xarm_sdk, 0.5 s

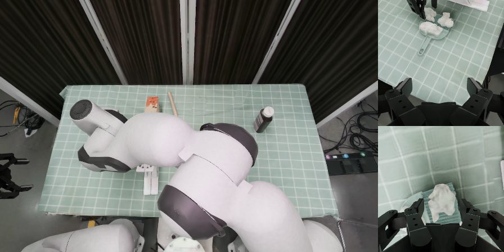R 364 323 43, 0 -1 -100, -19 -98 1, 57. L 195 554 179, 23 -44 -87, -89 -46 0, 85. Camera 110 1 915, 38 2 -93, 6 -100 1
right.set_servo_cartesian([363.6, 322.9, 43.0, 179.7, -0.2, -10.9])
right.set_gripper_position(574)
left.set_servo_cartesian([194.8, 554.5, 178.9, 180.0, -29.9, -62.6])
left.set_gripper_position(849)

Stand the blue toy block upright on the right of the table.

right.set_servo_cartesian([366.3, 301.1, 151.4, 179.9, 0.1, -4.9])
left.set_servo_cartesian([194.9, 554.4, 178.8, 180.0, -29.9, -62.6])
left.set_gripper_position(847)
